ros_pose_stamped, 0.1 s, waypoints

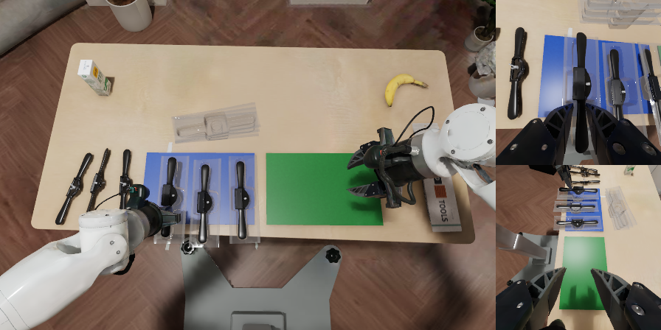R 471 -167 229, -3 47 -88, 100 6 0, 41. L 397 264 69, 36 -11 -93, 5 -99 14, 19. Camera 293 32 854, 29 3 -96, 7 -100 -1
right_pose: {position: {x: 0.4712, y: -0.1667, z: 0.2289}, orientation: {x: -0.665, y: -0.706, z: -0.167, w: 0.178}}
right_gripper: {position: 0.0412}
left_pose: {position: {x: 0.3968, y: 0.2638, z: 0.0686}, orientation: {x: 0.981, y: 0.040, z: 0.179, w: 0.065}}
left_gripper: {position: 0.0188}

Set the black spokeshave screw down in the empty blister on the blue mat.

right_pose: {position: {x: 0.4713, y: -0.1671, z: 0.2284}, orientation: {x: -0.665, y: -0.706, z: -0.166, w: 0.177}}
right_gripper: {position: 0.0418}
left_pose: {position: {x: 0.3970, y: 0.2663, z: 0.0595}, orientation: {x: 0.981, y: 0.041, z: 0.178, w: 0.058}}
left_gripper: {position: 0.0000}
